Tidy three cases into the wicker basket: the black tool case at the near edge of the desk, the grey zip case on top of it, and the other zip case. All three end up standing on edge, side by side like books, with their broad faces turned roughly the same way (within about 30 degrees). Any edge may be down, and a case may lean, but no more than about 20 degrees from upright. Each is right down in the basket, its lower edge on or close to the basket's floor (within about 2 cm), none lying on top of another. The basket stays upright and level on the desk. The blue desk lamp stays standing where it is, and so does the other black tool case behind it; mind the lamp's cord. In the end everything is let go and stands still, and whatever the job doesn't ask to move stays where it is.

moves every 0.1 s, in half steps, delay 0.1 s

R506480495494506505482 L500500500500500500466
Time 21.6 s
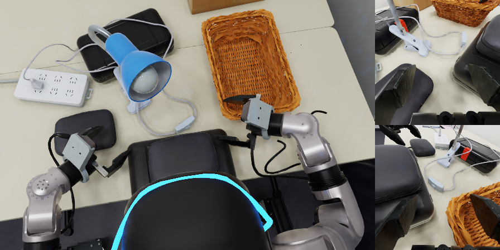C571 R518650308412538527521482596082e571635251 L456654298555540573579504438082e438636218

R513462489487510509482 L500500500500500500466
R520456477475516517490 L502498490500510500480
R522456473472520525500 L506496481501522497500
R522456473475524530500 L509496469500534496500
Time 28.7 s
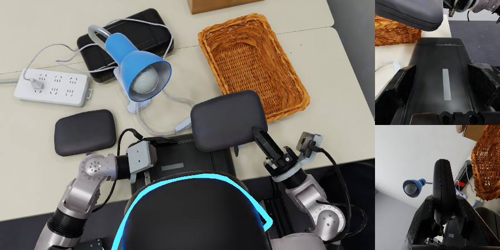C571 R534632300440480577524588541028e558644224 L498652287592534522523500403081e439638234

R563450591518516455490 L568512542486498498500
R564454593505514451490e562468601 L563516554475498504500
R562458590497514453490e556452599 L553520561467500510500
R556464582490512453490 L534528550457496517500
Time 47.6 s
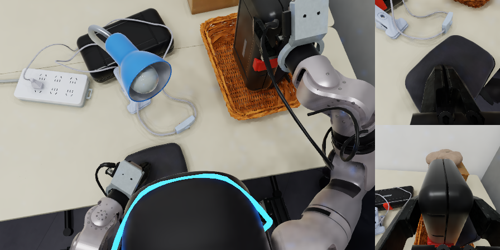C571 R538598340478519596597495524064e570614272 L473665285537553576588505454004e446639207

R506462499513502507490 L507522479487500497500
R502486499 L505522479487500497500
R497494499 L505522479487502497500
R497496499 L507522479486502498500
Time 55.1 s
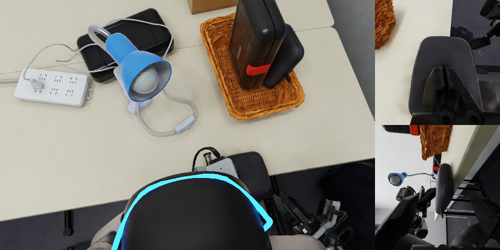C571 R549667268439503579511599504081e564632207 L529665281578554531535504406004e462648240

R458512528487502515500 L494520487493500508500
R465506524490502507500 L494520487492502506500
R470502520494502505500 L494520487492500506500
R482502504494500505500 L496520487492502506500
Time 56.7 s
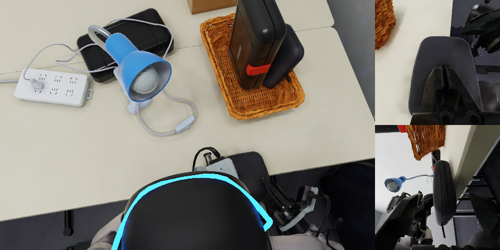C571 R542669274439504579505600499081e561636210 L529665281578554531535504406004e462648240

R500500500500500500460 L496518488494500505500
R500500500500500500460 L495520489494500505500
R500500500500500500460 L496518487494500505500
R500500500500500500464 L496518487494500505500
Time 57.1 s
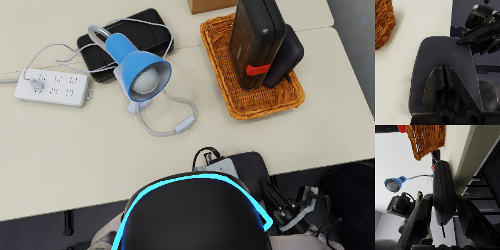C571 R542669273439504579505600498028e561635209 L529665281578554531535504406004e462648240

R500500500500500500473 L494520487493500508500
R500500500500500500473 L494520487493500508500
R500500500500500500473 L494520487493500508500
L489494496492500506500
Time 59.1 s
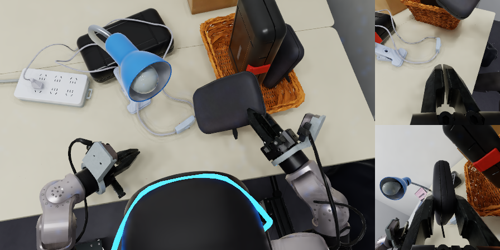C571 R529623308446498584561568541028e565641231 L468648290564542564571500429004e442640218

R479460584514516453490 L459490503505490497500
R488472566509518451490 L478492500504494498500
R493476553508520449490 L491494500
R497478539505520448490 L498496501
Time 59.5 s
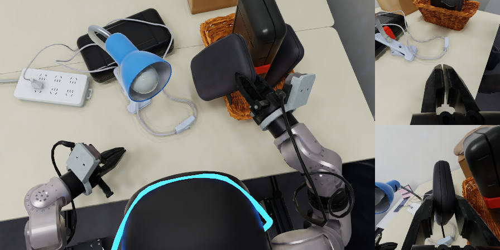C571 R525616321455508589583540539028e568636254 L463648290562541567574500433004e442640217

R498476532504520449490
R502478526500518451490
R502480521497516453490 L502496499
R504484518495516453490
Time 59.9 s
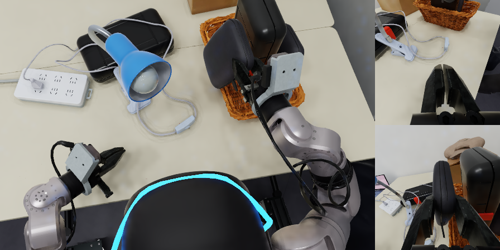C571 R525612325467519592594514531028e569628264 L463647290562541567574500433004e442639216

R503486514494514456490
R505492511494512461490
R507494510495510467490
R507500510495508476490
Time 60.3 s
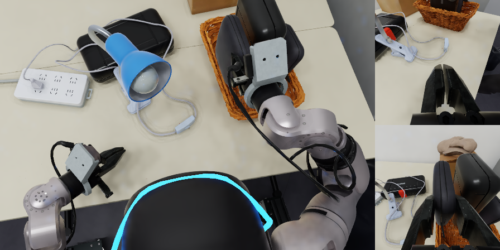C571 R525611326478530593596491526028e568619271 L463647290562540567574500432004e442639216

R506502508498506483490
R505496506502506490490
R504486507505504497490
R504478507507504501490
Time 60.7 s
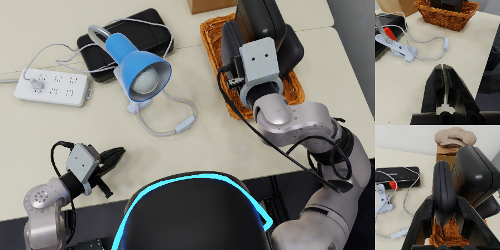C571 R525614326482536592595484525028e568617273 L463647290562540567574500432004e442639216

R504476507508502503490
R504476507508502503490
R504476507508502503490
R504478507505504502490
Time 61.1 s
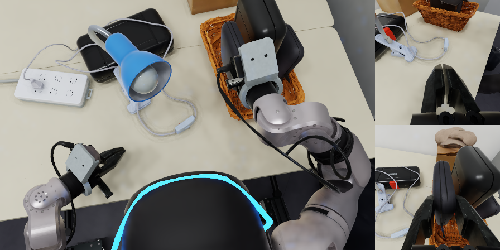C571 R525613327481535592595484526028e568617273 L463647290562540567574500432004e442639216

R504486504
R504494503
hold
hold
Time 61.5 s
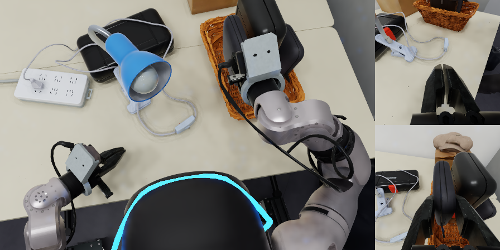C571 R526611327483533593596484524028e567617273 L463647290562540567574500432004e442639216

hold
R501522502496500502490
R504542504496500504490
R509562509495502507490
R510564511497502508490
R512560510498502510490
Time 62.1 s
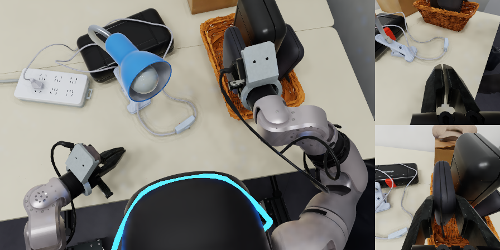C571 R527624328483539590596488524028e568622269 L463647290562540567574500432004e442639216

R514552511500500509490
R512540510502500508490
R509534509502500508490
R504526504
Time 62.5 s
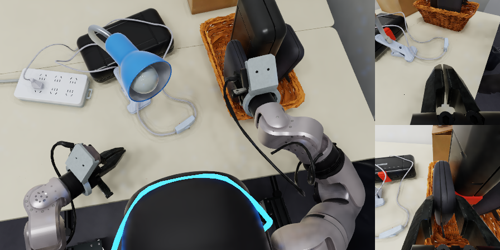C571 R530634329482541590597493523028e570628264 L463647290562540567574500432004e442639216

R500524500
R496512500
R495506498
R495502498
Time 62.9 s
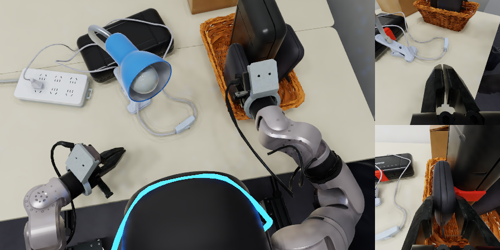C571 R531636329481540590597494523028e570630262 L463647290562540567574500432004e442639216

R495500498
R495500498
R495500498
R495500498
R495500498
R496500497
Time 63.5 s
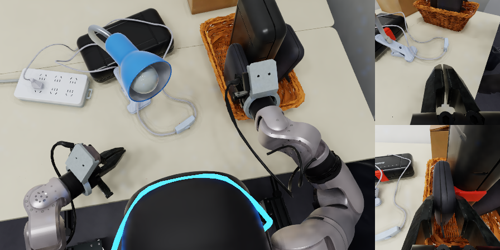C571 R531636329481539590597494523028e570630261 L463647290562540567574500432004e442639216

R496500497
hold
hold
R497500499500500500515
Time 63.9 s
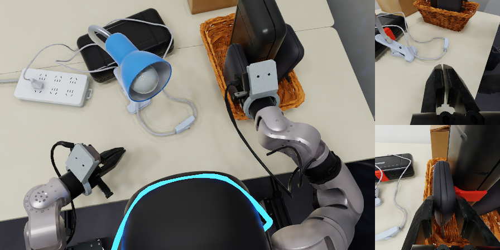C571 R531636329481539590597494523028e570630261 L463647290562540567574500432004e442639216

R497500499500500500515
R500500500500500500512
R505500502
R504500503
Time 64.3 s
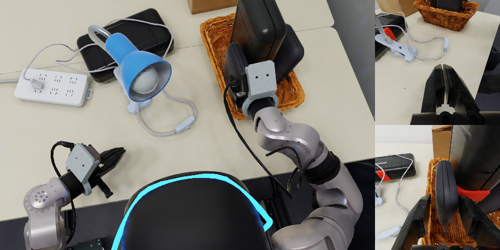C571 R530637329480539590597495524041e570630261 L463647290562540567574500432004e442639216

R505500502
R505500502
R506492486
R510486471
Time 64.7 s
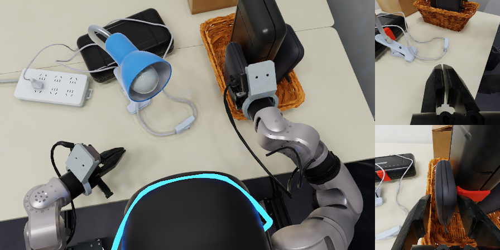C571 R530636329481539590597494523041e570630260 L463647290562540567574500432004e442639216

R510474448
R511466437
R512460429
R511458428
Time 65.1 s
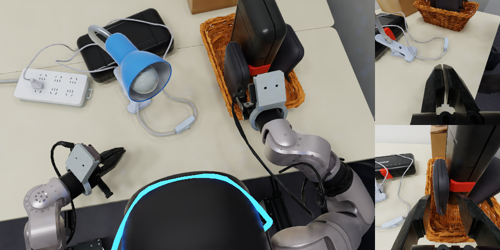C571 R534630317482539590597493522041e575627255 L463647290562540567574500432004e442639216

R509460433
R507462438
R505470453
R505476464e542386454
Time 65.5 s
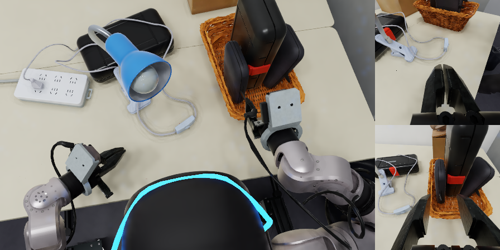C571 R536625308483539590597491522041e580620250 L463647290562540567574500432004e442639216

R498484483499498507500
R494486496503500510500
R491488500504500507500
R496500497
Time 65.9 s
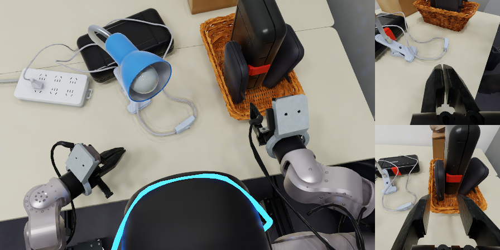C571 R536622307481537591597494523041e584609246 L463647290562540567574500432004e442639216

R500508496
R500508496
R498504496
R498502496
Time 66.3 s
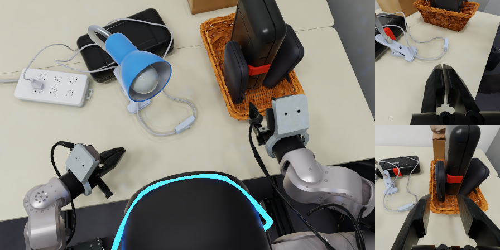C571 R536623306481539590597495523041e584609246 L463647290562540567574500432004e442639216

R498502496
R498502496
hold
R496500497
R496500497
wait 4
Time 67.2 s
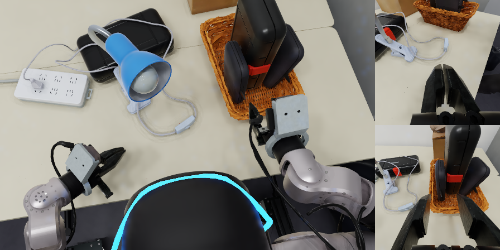C571 R536623306481539590597495523041e584609246 L463647290562540567574500432004e442639216

hold
hold
hold
hold
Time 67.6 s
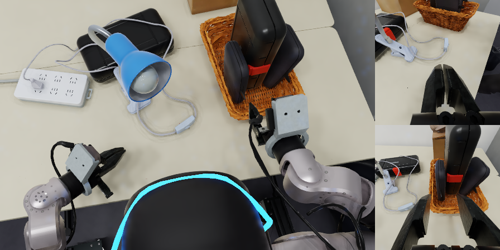C571 R536623306481539590597495523041e584609246 L463647290562540567574500432004e442639216

hold
hold
hold
hold
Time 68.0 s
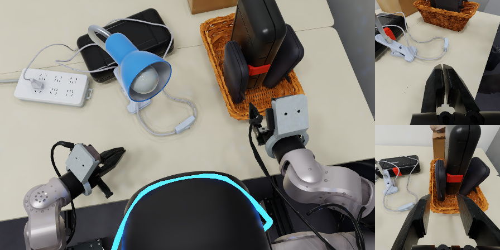C571 R536623306481539590597495523041e584609246 L463647290562540567574500432004e442639216

hold
hold
hold
hold
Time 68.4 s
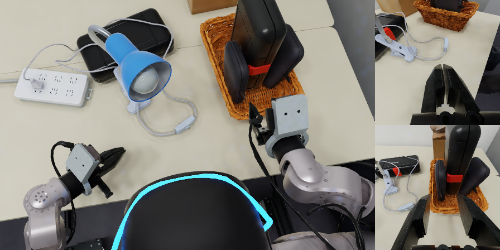C571 R536623306481539590597494523041e584609246 L463647290562540567574500432004e442639216

done
